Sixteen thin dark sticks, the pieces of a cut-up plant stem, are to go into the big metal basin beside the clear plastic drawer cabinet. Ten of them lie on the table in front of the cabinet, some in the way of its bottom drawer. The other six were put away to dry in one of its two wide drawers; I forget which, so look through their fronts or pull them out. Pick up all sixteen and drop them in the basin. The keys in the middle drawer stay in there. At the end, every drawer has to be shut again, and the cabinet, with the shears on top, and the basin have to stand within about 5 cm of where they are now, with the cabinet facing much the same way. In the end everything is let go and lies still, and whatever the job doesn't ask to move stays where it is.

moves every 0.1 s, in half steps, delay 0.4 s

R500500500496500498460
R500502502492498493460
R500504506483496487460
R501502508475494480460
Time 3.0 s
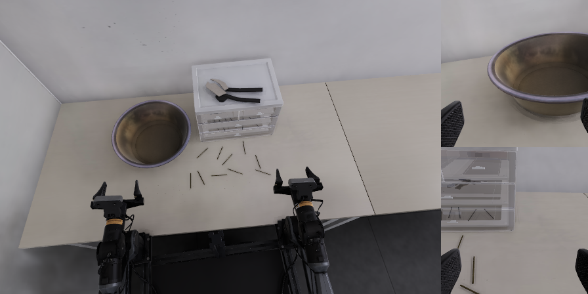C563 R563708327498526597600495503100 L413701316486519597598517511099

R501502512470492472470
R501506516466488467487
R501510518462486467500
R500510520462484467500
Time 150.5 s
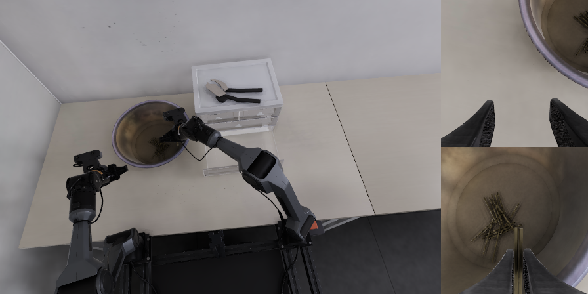C563 R451715370456582537584523549007 L400700328479585548594504533046

R429514517518486503494
R449504508514488503494
R458512505514488501494
R461520507516488501494
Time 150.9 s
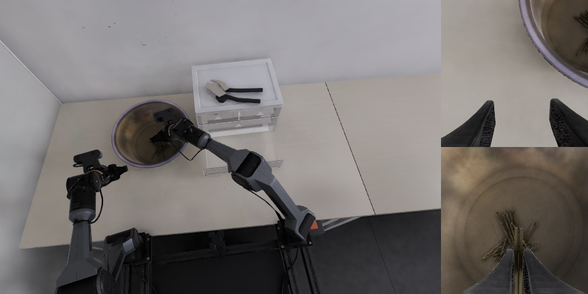C563 R440718373453579540581522554007 L400700328479585548594504533046

R459522511518488501494
R461514507516488503494
R468506503514488503494
R474494502514490505494
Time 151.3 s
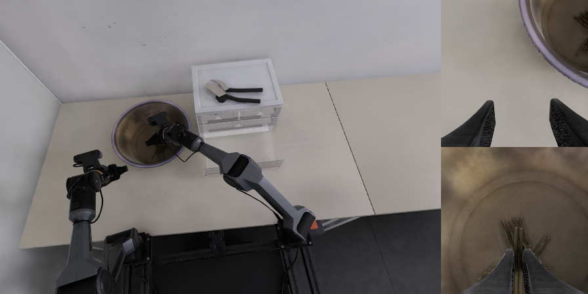C563 R433727376452577541579518559007 L400700328479585548594504533046

R476488502513492507494
R478484502513492507494
R480486500512492505494
R482488499510492503494
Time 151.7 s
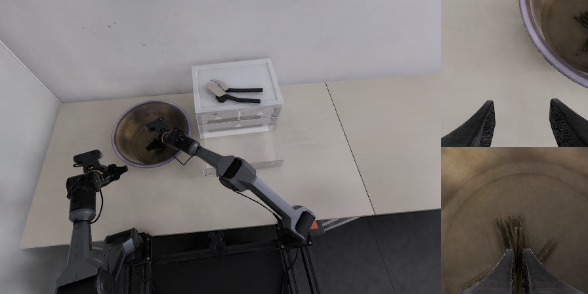C563 R430737377452577542576513563007 L400700328479585548594504533046

R484488497508494503494
R484490497508494503494
R484496497508494503494
R486496495506494502494
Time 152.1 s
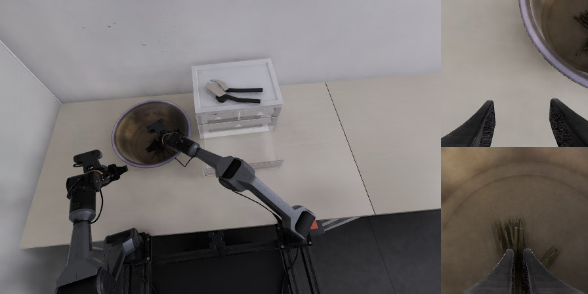C563 R428740379450575544575512565007 L400700328479585548594504533046

R489496493504494500494
R491498491
R493498491
R493496491
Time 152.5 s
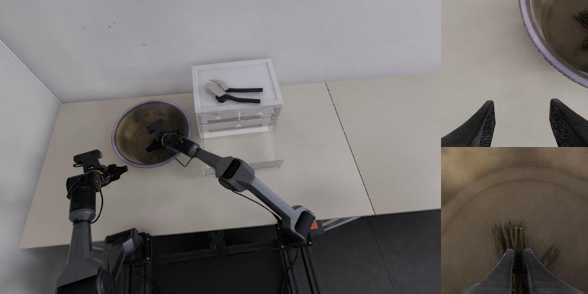C563 R427740379449573545574511566007 L400700328479585548594504533046

R493498491
R495498492
R497498492
R496498494
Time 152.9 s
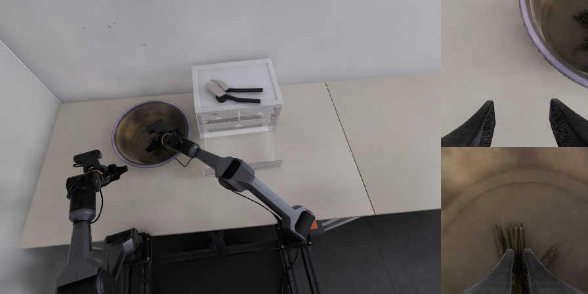C563 R427740380448572546573510567007 L400700328479585548594504533046

R496498494
R498498494
hold
hold
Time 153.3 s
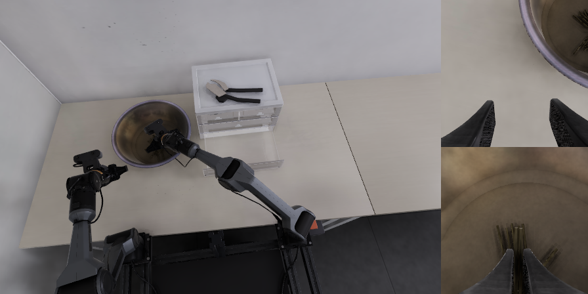C563 R426740379448572546572509568007 L400700328479585548594504533046

hold
hold
R502498500500502500522
R502498502500502500522
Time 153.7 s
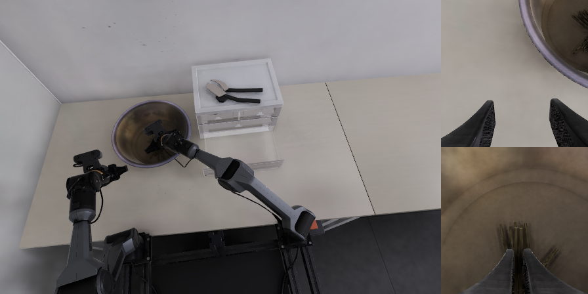C563 R426740379448572545572509569007 L400700328479585548594504533046

R506486496500502498515
R508466497502504498500
R523436484503506492500
R536406473505510488500
R553388458505514484500
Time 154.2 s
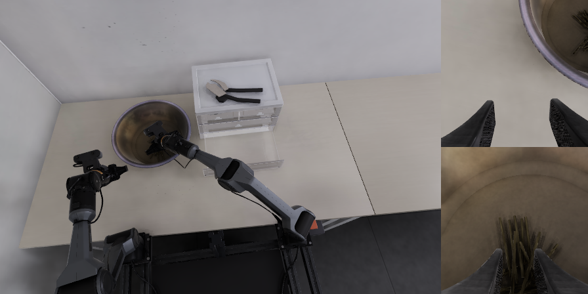C563 R427742378449574544572509568027 L400700328479585548594504533046

R564380449505516482500
R568400449503518484500
R566422455503518486500
R563438459503518488500
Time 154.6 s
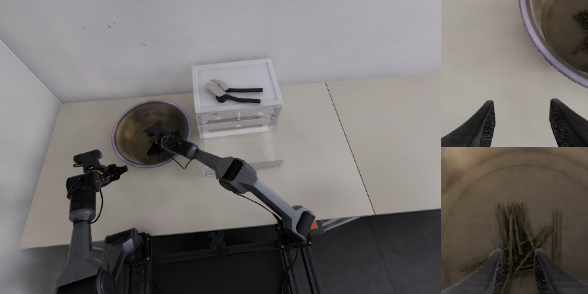C563 R432735373457578544575505566027 L400700328479585548594504533046

R544456475503512492500
R546462474504512496500
R553464468504514496500
R563464459502518496500
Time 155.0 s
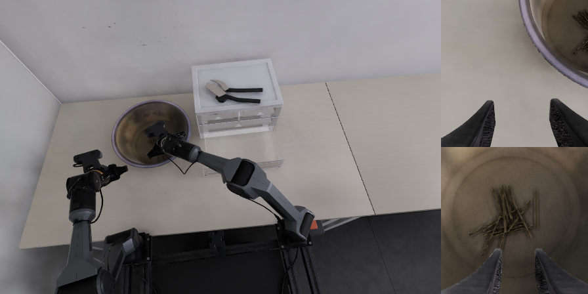C563 R442721363469582548581496559027 L400700328479585548594504533046

R542464473504514498500
R544472471504514500500
R553482466502516500500
R566488457502520500500
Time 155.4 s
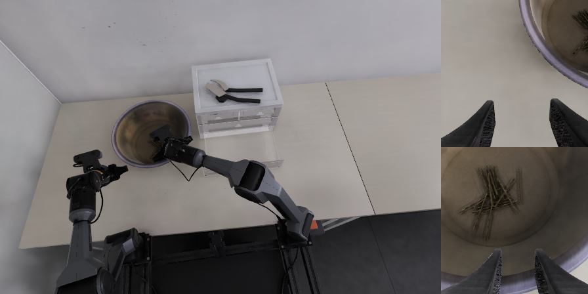C563 R451717356477584549585492553027 L400700328479585548594504533046

R546484472504516502500
R546488474504516504500
R552494470504516504500
R561500463502518504500
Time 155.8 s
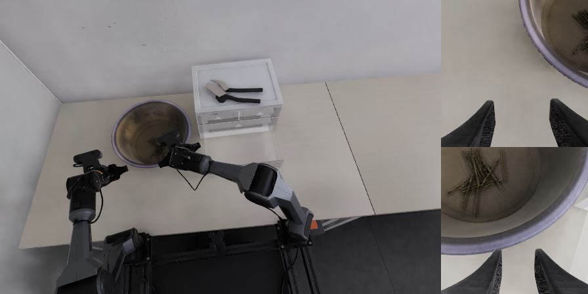C563 R460715348484585550589490545027 L400700328479585548594504533046

R540496475504514506500
R540498477504512506500
R546502475503514508500
R557508468503516508500
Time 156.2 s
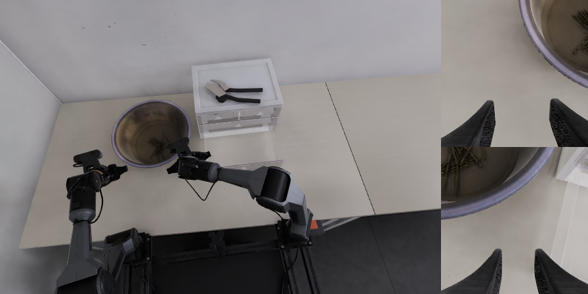C563 R470716341490586550592489537027 L400700328479585548594504533046

R538502479505512508500
R537510487505510508500
R543518489503510510500
R555528486503514510500
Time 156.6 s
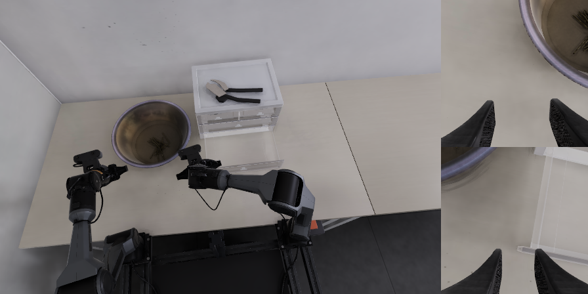C563 R480719335495586550595489528027 L400700328479585548594504533046

R537518493503510508500
R530526504503508508500
R529536514503506508500
R539548519503508508500
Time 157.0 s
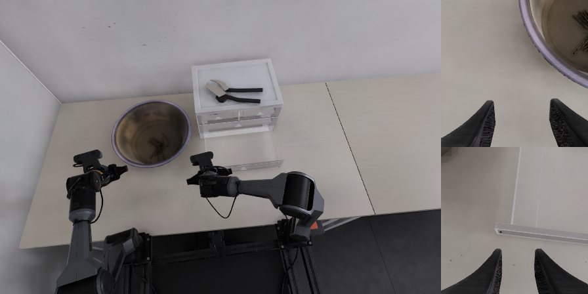C563 R489723331498586551597490520027 L400700328479585548594504533046

R527534520503506508500
R519534534505504508500
R516540549505504508500
R518546554506504506500
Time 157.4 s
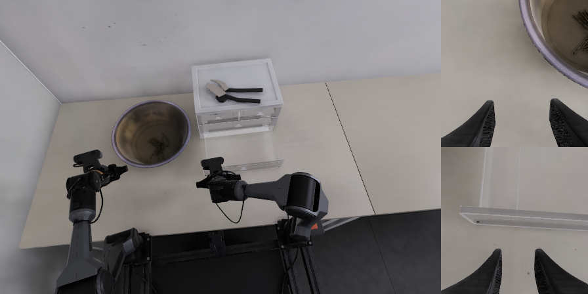C563 R497730329500586551599491515027 L400700328479585548594504533046

R507532569508502505500
R494514582512500505500
R485502593514498505500
R480494573512496505500
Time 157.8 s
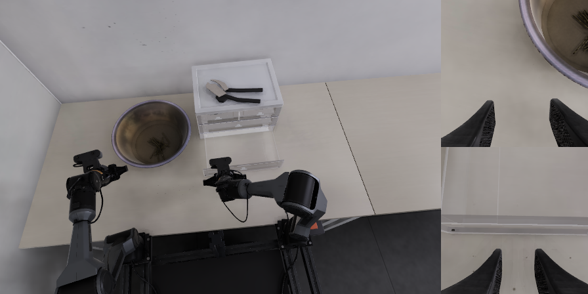C563 R502737334499585552599494511027 L400700328479585548594504533046

R480490577512498505500
R479490587514498505500
R478490601516498505500
R482490579514498505500
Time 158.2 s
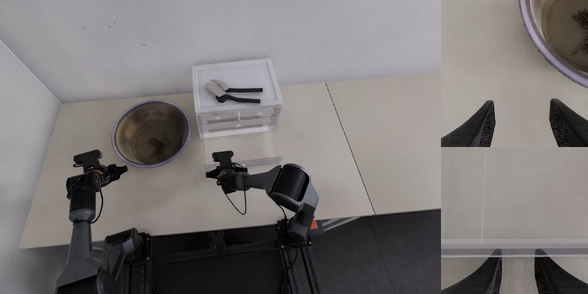C563 R504742345500583555599494510027 L400700328479585548594504533046

R482490579514498505500
R481490585514498505500
R483490591514498505500
R486488579514498505500
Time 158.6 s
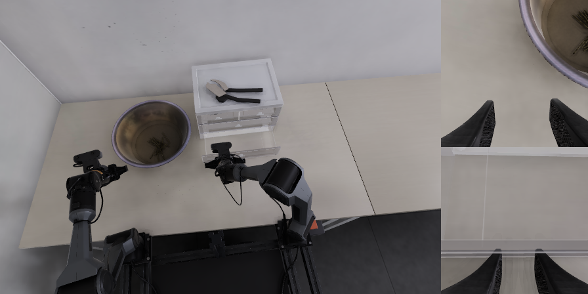C563 R502742356499580560599494510027 L400700328479585548594504533046

R487488567512498505500
R487490559510498505500
R488490555510498505500
R488490547508498505500
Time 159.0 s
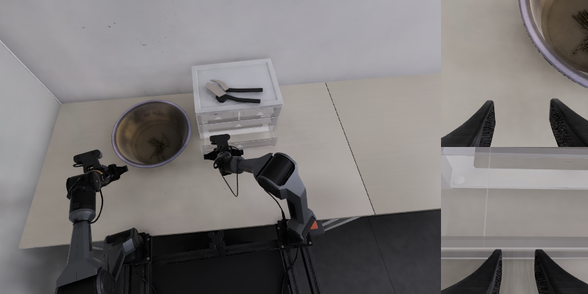C563 R501743367498577564599494510027 L400700328479585548594504533046

R491488541508498503500
R491488537508498503500
R491488535508498503500
R491488535508500503500
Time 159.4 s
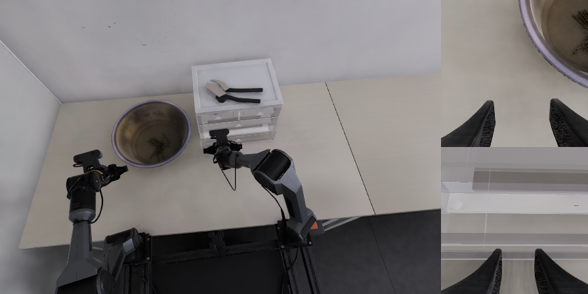C563 R500743374498574567599495510027 L400700328479585548594504533046

R491488535506500504500
R491488533506498504500
R494486528506498502500
R494486522
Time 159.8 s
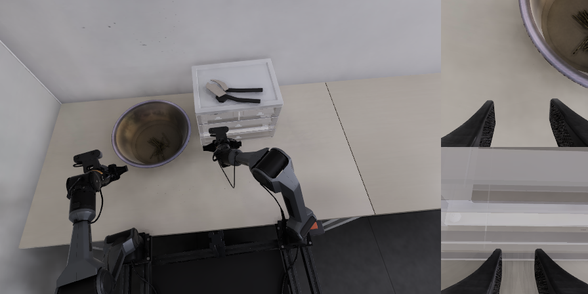C563 R499743378497573568599494510027 L400700328479585548594504533046

R494486520
R495486518
R495486518
R497488516
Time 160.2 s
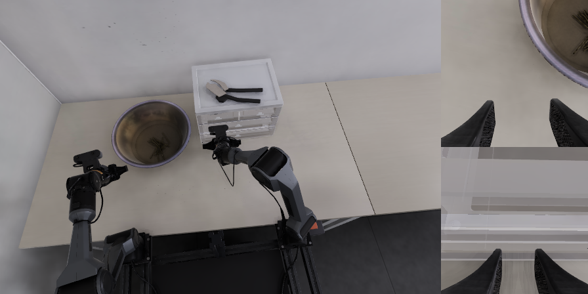C563 R499744380497573569599495510027 L400700328479585548594504533046

R497490510
R498494506
hold
hold
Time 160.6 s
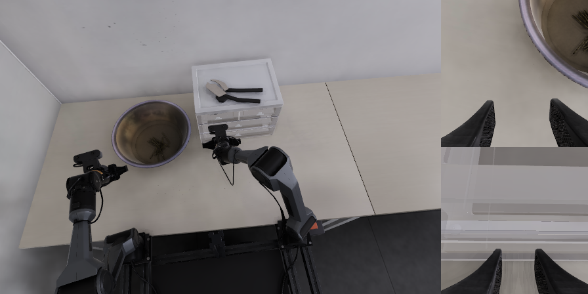C563 R498743381497572569599495510027 L400700328479585548594504533046

hold
hold
R503498490498500500500
R504496478496500500500
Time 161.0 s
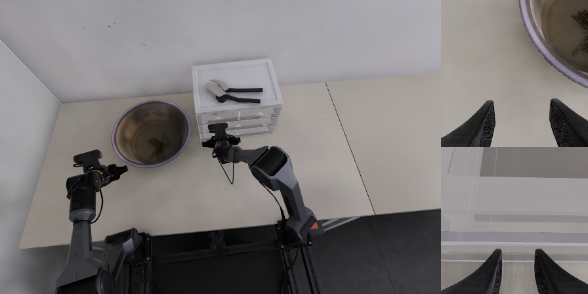C563 R498742382496571570599495510027 L400700328479585548594504533046

R506482454490500499500
R507474434486500499500
R507480434486500499500
R509474431486500497540
R514464425484502495540
R513466433486502495540
R510476445488500495538
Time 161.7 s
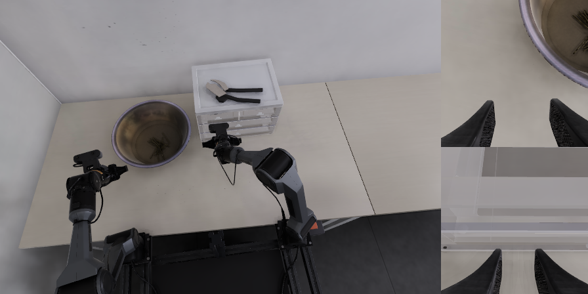C563 R498738378495573568599497510027 L400700328479585548594504533046

R511494463492500495525
R510506475492500495509
R508510481494500496500
R507510483496500496500
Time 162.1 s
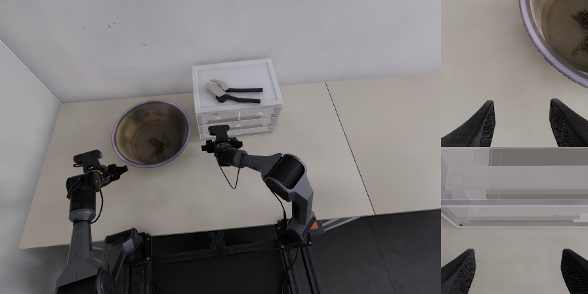C563 R499730369495577564599498510082 L400700328479585548594504533046

R507508485
R505508484
R505506488
R503504492
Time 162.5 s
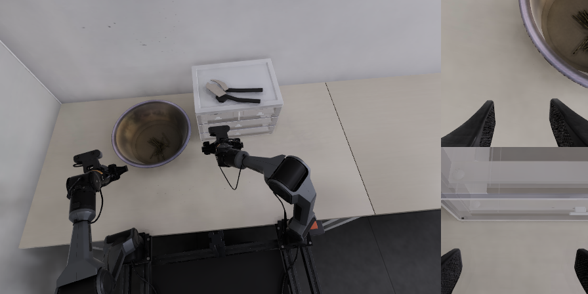C563 R499729367496578563599497510098 L400700328479585548594504533046

R502502496
hold
hold
hold
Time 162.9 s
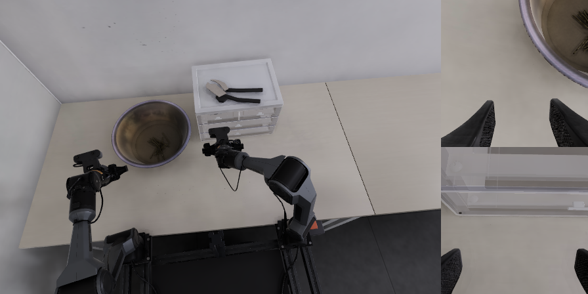C563 R500730366497578562599496510098 L400700328479585548594504533046

hold
hold
hold
hold
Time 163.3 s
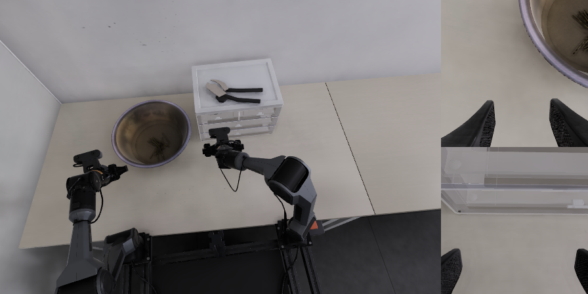C563 R500730365497579562599496510098 L400700328479585548594504533046

hold
hold
hold
hold
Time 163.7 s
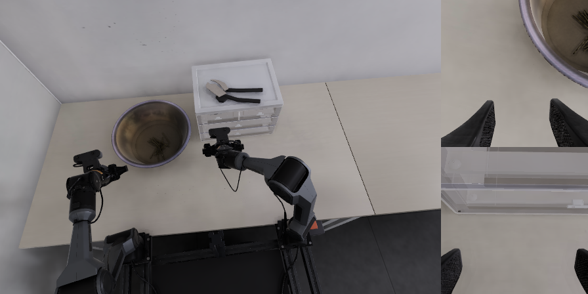C563 R500730365497579562599496510098 L400700328479585548594504533046

hold
hold
hold
hold
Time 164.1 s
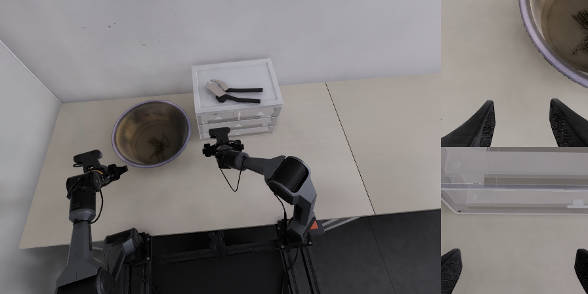C563 R500730365497579562599496510098 L400700328479585548594504533046

done
